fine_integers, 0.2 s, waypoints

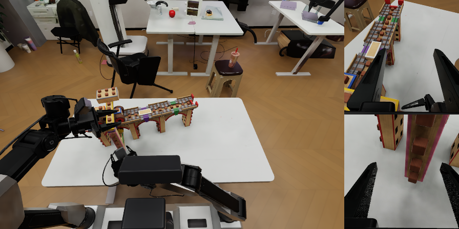R 256 181 91, 80 53 -27, 55 -83 0, 75. L 281 139 336, 41 -88 -22, -91 -42 -2, 56. Camera -86 -54 804, 62 -4 -78, -4 -100 1
25624,18062,9111,-21647,-6456,-16360,7507,28068,13919,33645,17157,-11090,13847,5578

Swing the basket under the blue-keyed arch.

24821,17332,9389,-21136,-7183,-15978,7531,28069,13919,33645,17143,-11100,13836,5624
